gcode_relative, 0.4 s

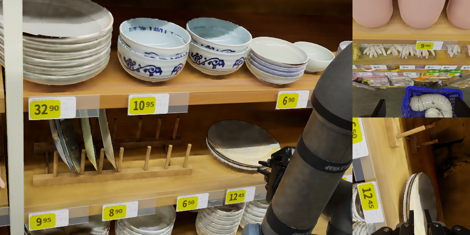R 507 -552 92, 90 5 -43, 43 -18 89, 16. L 374 365 419, 46 -2 -89, 2 -100 3, 88. Camera -138 13 707, 75 -37 -54, -34 -93 17

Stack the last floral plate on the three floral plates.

T1 G91 G1 X12.6 Y113.1 Z13.0 A21.6 B0.4 C-4.9 S15.9
T2 G91 G1 X0.0 Y0.0 Z0.0 A0.0 B0.0 C0.0 S87.6
